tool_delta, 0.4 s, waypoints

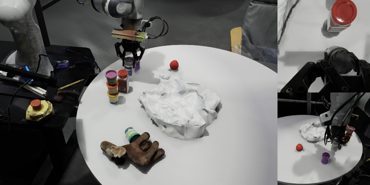R -44 816 1071, -8 96 -26, -97 -1 25, 47. Camera 906, 0 68 73, 100 0 0

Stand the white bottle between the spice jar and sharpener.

R489496525501500501460
